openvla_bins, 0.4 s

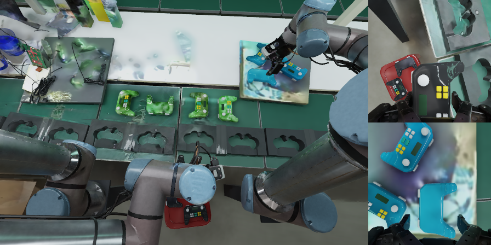R 399 -266 772, -5 33 94, -14 93 -33, 88. L 27 202 627, 0 25 97, 33 -91 23, 73. Camera 757, 0 -33 -94

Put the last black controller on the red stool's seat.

128 128 128 128 128 128 254 108 142 130 130 127 125 94
